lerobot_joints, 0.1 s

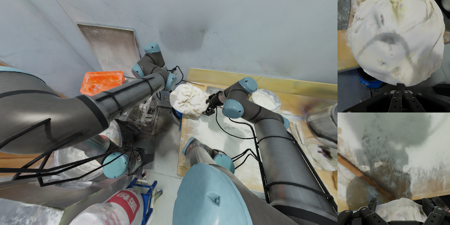R joints 57 -108 134 -111 -72 -105, 364 -249 143, 8 31 -95, -95 31 2, 88. L joints 57 -76 103 -118 -110 -99, 493 -1 173, -16 -31 -94, -91 41 2, 0. Camera 61 0 770, 39 1 -92, 1 -100 -1
{"right_j1.pos": 57.4, "right_j2.pos": -107.8, "right_j3.pos": 134.5, "right_j4.pos": -111.2, "right_j5.pos": -72.5, "right_j6.pos": -104.9, "right_grip.pos": 100, "left_j1.pos": 57.0, "left_j2.pos": -76.1, "left_j3.pos": 102.7, "left_j4.pos": -118.4, "left_j5.pos": -110.4, "left_j6.pos": -98.8, "left_grip.pos": 0}

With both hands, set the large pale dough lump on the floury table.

{"right_j1.pos": 53.5, "right_j2.pos": -109.0, "right_j3.pos": 135.8, "right_j4.pos": -110.7, "right_j5.pos": -72.0, "right_j6.pos": -107.5, "right_grip.pos": 100, "left_j1.pos": 54.8, "left_j2.pos": -74.6, "left_j3.pos": 101.7, "left_j4.pos": -119.9, "left_j5.pos": -111.6, "left_j6.pos": -99.1, "left_grip.pos": 0}
